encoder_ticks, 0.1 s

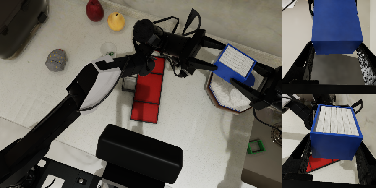R joints 1 96 -54 -58 72 1, 405 -169 339, 29 96 -2, 96 -29 -6, 58. L joints -36 148 -131 -64 -66 150, 423 -109 346, -21 -90 39, 96 -25 -7, 58. Camera 156 0 781, 27 8 -96, 32 -95 1
2058,3138,1429,1393,2872,2058,58,1644,3734,556,1315,1296,3753,58

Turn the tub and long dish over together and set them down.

2058,3139,1431,1392,2871,2057,44,1644,3739,543,1318,1296,3751,86
